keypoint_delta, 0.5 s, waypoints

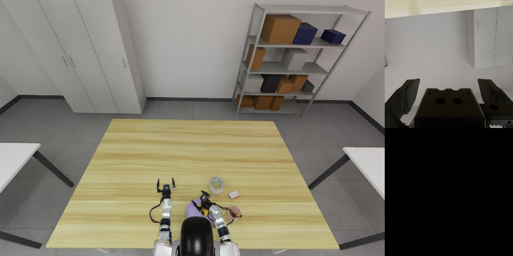R 55 1082 435, -63 35 69, -72 6 -69, 84. L -162 1026 525, -16 -9 98, -98 -10 -17, 84. Camera 1144, 1 71 71, 100 -2 0

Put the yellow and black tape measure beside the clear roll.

R514477488511548483514545479
